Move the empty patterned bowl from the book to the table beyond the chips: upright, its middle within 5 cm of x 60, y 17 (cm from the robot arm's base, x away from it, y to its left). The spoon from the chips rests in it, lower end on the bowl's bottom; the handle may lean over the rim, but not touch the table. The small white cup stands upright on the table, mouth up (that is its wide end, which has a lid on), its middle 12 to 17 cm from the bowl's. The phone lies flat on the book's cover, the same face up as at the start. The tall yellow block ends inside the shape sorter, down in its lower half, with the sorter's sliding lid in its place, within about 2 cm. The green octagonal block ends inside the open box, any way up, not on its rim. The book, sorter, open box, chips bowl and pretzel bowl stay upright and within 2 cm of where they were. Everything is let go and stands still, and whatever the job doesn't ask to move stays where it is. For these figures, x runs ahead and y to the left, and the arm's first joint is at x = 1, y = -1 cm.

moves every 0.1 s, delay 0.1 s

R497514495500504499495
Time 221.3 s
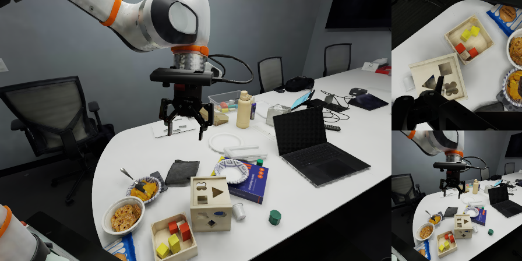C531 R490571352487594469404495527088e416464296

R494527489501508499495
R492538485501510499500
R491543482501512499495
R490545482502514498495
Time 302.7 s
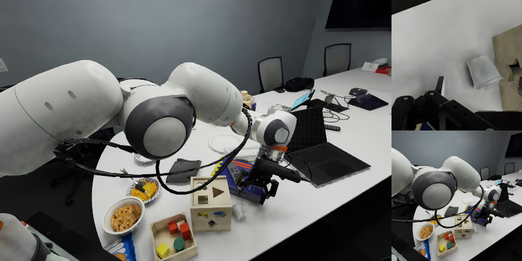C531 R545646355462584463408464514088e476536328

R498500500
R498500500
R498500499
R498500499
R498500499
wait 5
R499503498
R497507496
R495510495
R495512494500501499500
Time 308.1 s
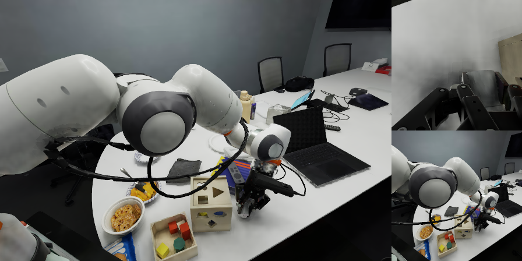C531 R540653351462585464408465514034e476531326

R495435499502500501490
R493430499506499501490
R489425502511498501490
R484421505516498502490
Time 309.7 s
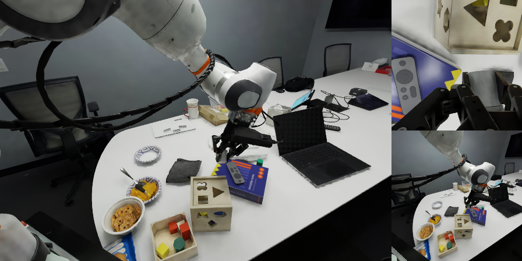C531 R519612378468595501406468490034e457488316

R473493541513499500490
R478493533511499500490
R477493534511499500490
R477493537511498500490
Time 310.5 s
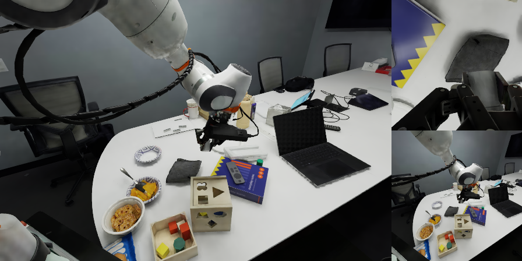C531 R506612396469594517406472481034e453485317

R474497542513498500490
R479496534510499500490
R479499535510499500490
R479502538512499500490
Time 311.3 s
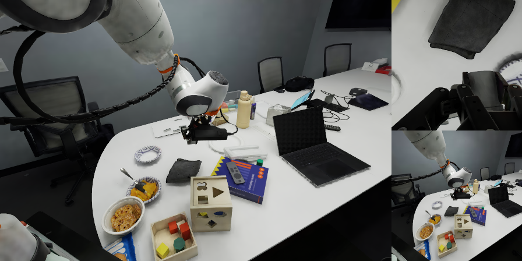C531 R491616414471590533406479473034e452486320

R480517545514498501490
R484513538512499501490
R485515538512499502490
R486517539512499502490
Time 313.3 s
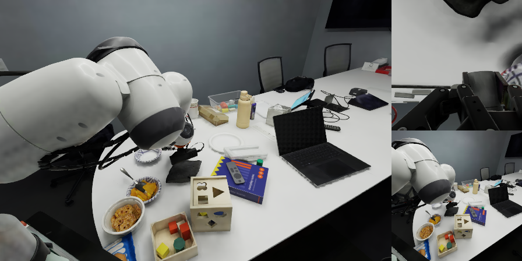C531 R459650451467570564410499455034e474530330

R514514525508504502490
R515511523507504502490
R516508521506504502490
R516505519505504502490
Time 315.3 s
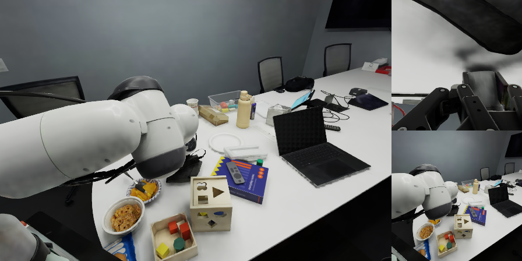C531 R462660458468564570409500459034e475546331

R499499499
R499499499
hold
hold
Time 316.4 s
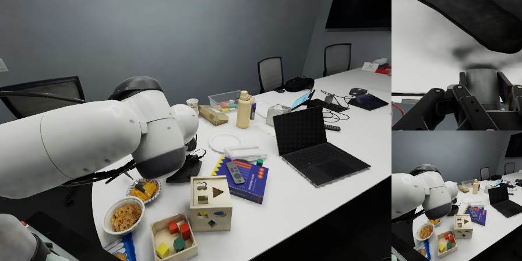C531 R462659458468564570409500458046e475547331

R500499498500500500518
R499499498500500500509
R499499499
hold
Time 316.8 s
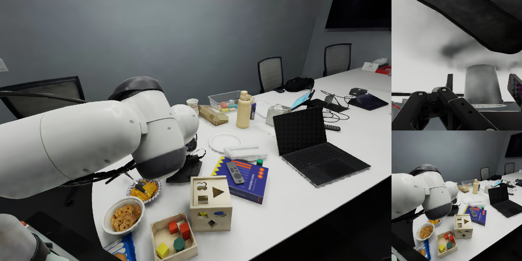C531 R462659458468564570409500458069e475547331

hold
hold
hold
hold
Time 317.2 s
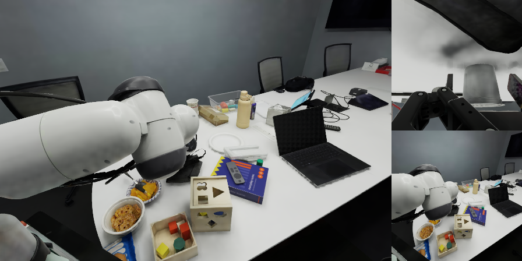C531 R462659458468564570409499458069e475547330

hold
R502492495
R505484490
R507471485
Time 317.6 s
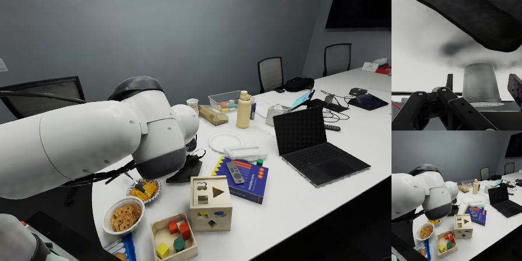C531 R462658458467564570409499458069e476545329

R509461481
R509446479499500499514
R507434478498500499514
R495438469494497496510
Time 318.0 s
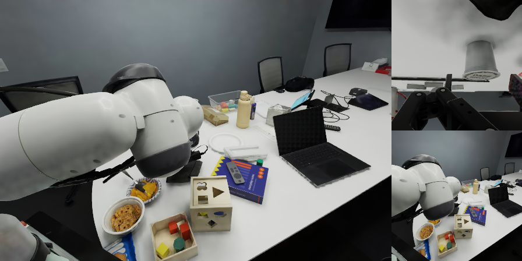C531 R466645454468562571409500459080e478535324

R483447460489495493500
R471468454485492490488
R465484452483491488490
R470495456483492488492
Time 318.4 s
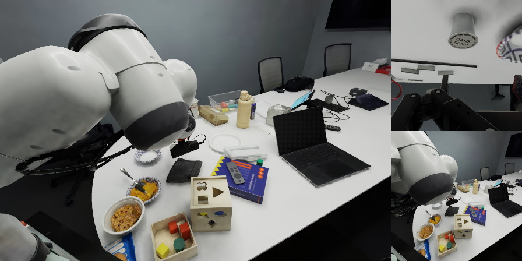C531 R459632444467570564412502452070e474516321

R473499458483493487491
R475498460484493487490
R478497465486493487493
R477495465486493487492
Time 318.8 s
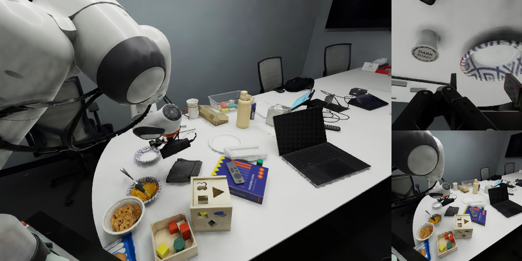C531 R449634433470582549417503444061e463502326

R475495464486492487492
R476494467487493488494
R474494467487492488495
R473494466486491487495
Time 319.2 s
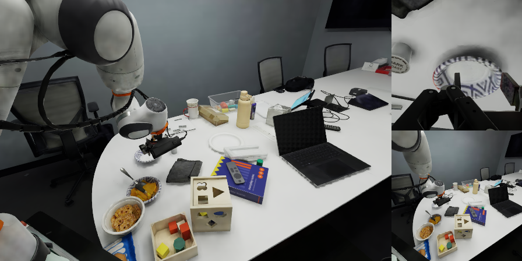C531 R441635423477590536422504437053e448491332

R476494470488492489495
R474494470488492489500
R472495469488491489500
R479496476491493491500
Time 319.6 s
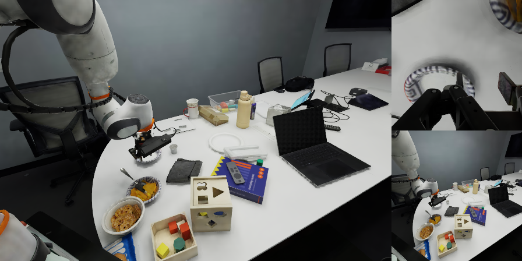C531 R434636414483596523428504431048e434484336

R478496477491493492494
R479497478491494492494
R480499478491494493500
R480499481492494493500
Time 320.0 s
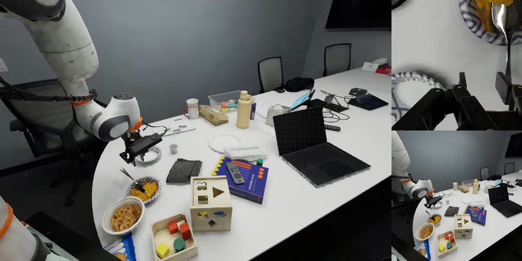C531 R427637406491599512433503426042e421481337

R482498485494495495500
R486498488495496496500
R489498491496496496500
R492498493496496497500
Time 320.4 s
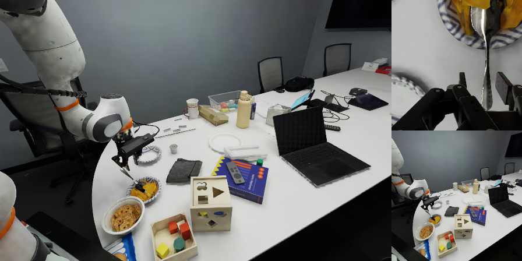C531 R422638400496600505436501423042e413479337

R492497495496497497500
R492497496497497498500
R491497496497497498500
R492497497497497498500
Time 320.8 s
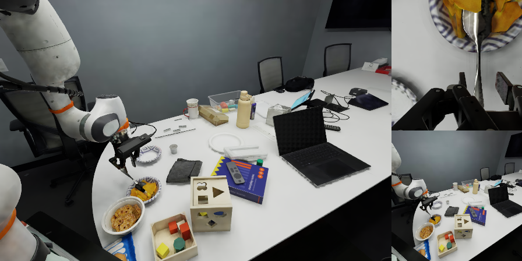C531 R420638398498600502438500422042e410479337

R494497499498498498500
R496496501
R497496503
R497496503
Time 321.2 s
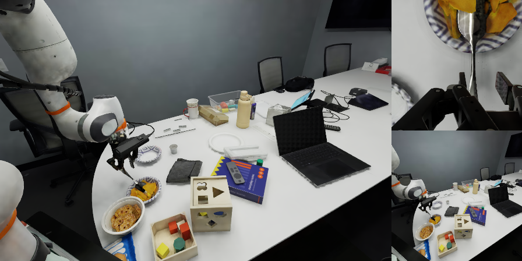C531 R419639397500600500438500421042e409479337

R497496503
R497497503
R498498503
R499499503
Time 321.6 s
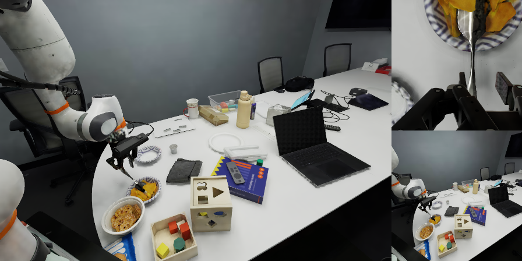C531 R419638397500600500439500421042e408478336

R500500502
R501501502
R501501502
R501501502
R500501502
hold
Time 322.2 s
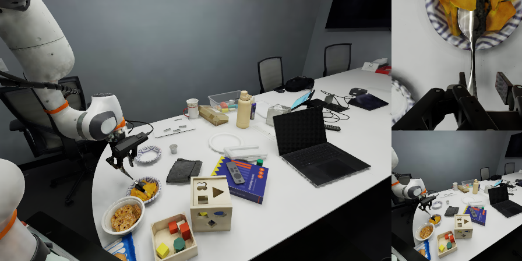C531 R419637397500600500439500421042e408478336

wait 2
R500502500
R500511500
R500521501
R500528502
R500531504
R499528505
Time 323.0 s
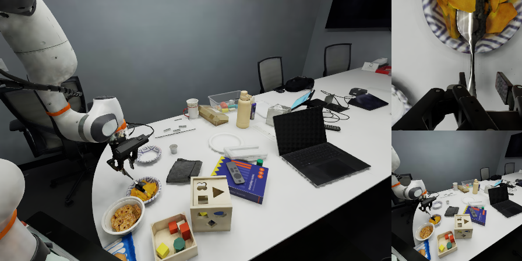C531 R419642397501600498439499420042e408481340

R499525505
R499520505
R499517505
R498515505
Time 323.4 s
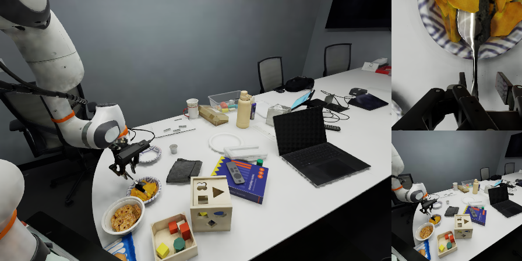C531 R419648397501600497440499420042e408485344

R498514505
R498511505
R498511504
R498510504
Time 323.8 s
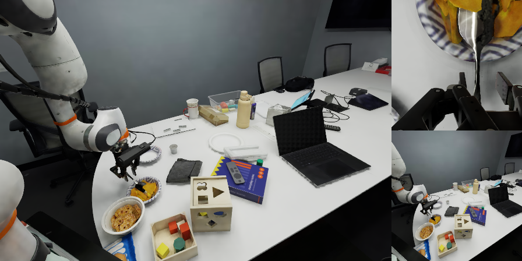C531 R419650397501600497440499420042e409487347

R498508504503500501500
R498506504
R498505504
R498504504
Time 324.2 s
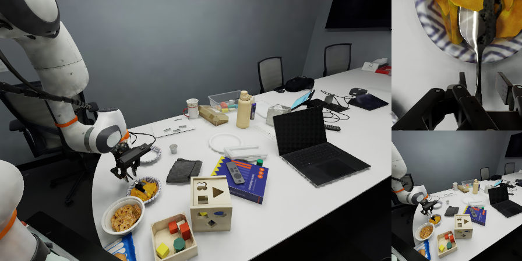C531 R419652397501600498440499420042e409488348

R499503503
R499503502
R500502501501500501460
R500501500500500501460
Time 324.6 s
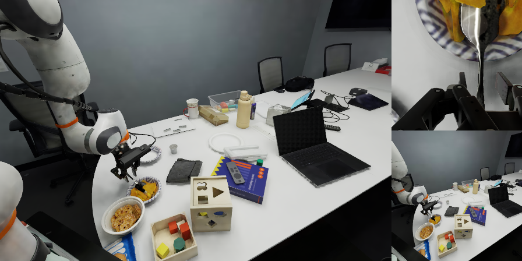C531 R419653398501600500439500421040e410489348

R500500500500500500461
R500500500500500500471
R499500500500500500480
R499500500500500500490
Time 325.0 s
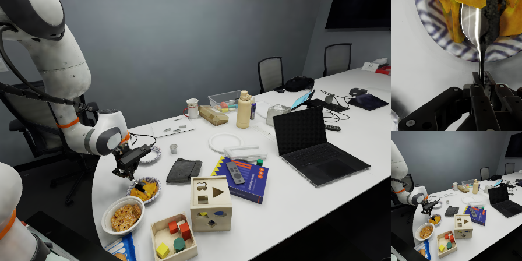C531 R419653398500600500439500421009e410489348

R499500500500500500493
R499500500500500500493
R499500500500500500493
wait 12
R501498501
R502496501501501501493
R502495502
R503493502502502502493
R504492502502503503493
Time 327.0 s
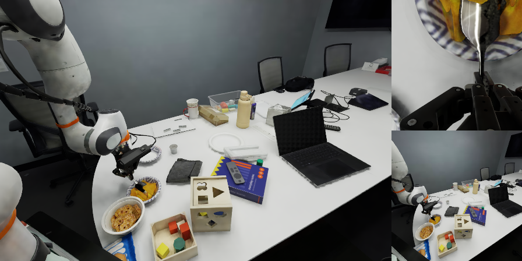C531 R418653398500600500439500421007e411489348

R505491502502503503493
R506491502502503503493
R506490502502503503493
R506490502503502503493
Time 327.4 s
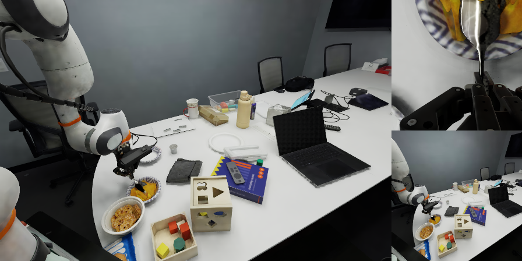C531 R419652399497600502435499424007e414489348

R507489502503502502493
R507489501503502502493
R507489500502502502493
R506488499503502503493
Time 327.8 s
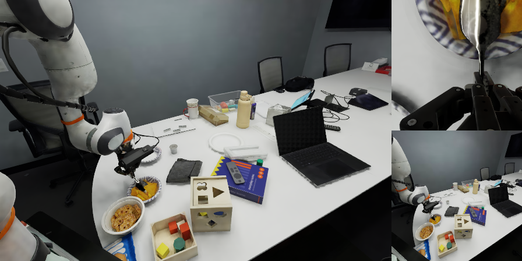C531 R420652400495600504433500425007e417489347

R506487499503501503493
R506487498503501503493
R505487497503501502493
R504486496503500502493
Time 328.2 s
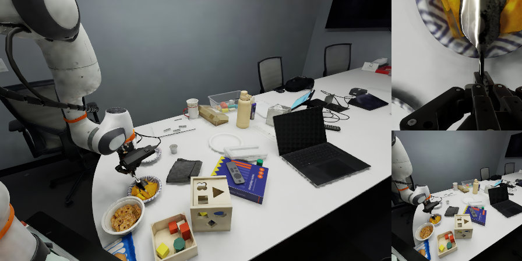C531 R420650401492599507432499427007e421489346

R504486495503500502493
R504486495503500502493
R504486495503500502493
R503485497503500502493
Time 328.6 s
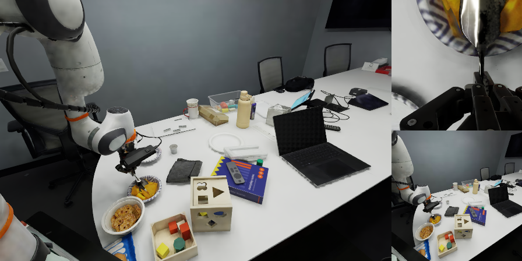C531 R420649402489599509432499427007e424488344

R500484498503500502493
R497483501502500502493
R493483503
R490483506502500501493
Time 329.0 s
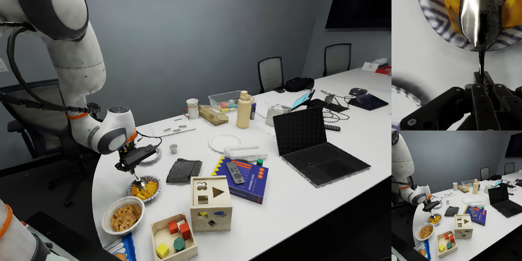C531 R419647403487598512431499427007e427487343

R488482508
R485481511
R483480514
R481474521
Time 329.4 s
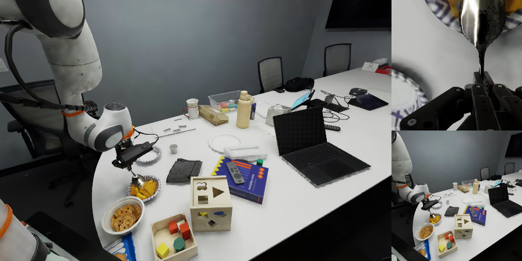C531 R414644407486598514432501427007e424486342

R481468525498500499493
R488470534497499497493
R496474540496498496493
R501479544495498495493
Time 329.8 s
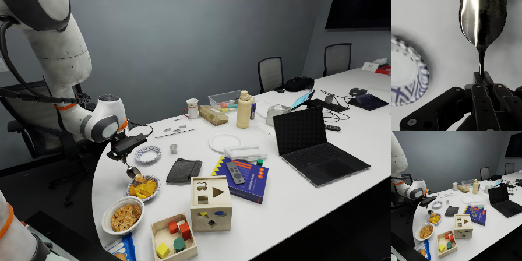C531 R407637416486598513433501426007e418484342

R505486534496499496493
R508491535495499495493
R508496537495498495493
R508498543494497494493
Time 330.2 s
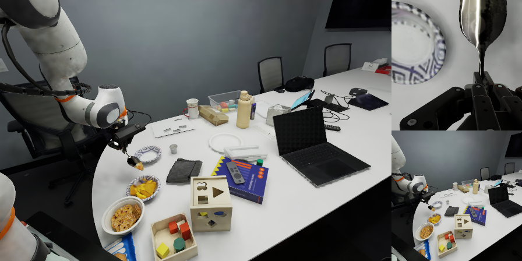C531 R406633427489599510435500424007e413485344

R507500537495498495493
R507506539495498494493
R508512540495498494493
R509516545495498493493
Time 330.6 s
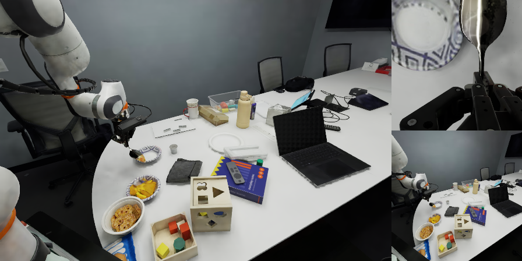C531 R405633439492599507438500422007e410490349

R510515537496499494493
R510517539495499493493
R511519540495498493493
R510520545495498492493
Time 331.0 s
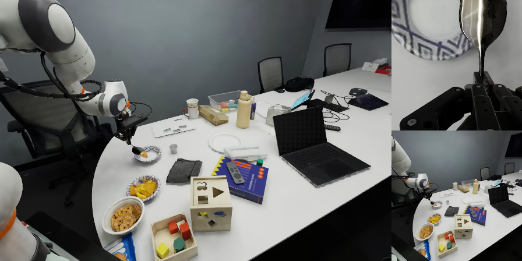C531 R404637449494600503440499420007e408498356

R511516535496499493493
R512522530496499494493
R514524524497499494493
R515525521497500494493
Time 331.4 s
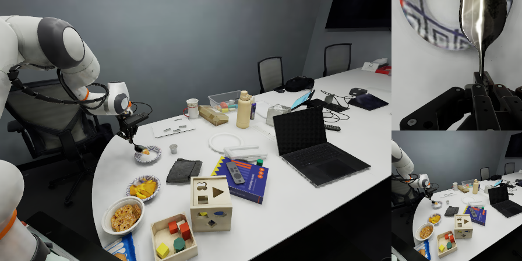C531 R402643458497600501442499419007e407508362

R515518516497500494493
R515516511498501495493
R514514507498501495493
R515512504498501495493
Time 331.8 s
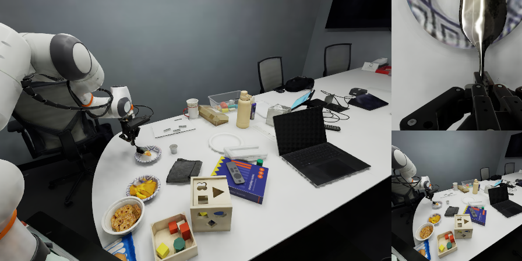C531 R403649461497600500443499418007e407515365

R515511503498501495493
R515509502499501495493
R515506502499501495493
R515505503499501495493
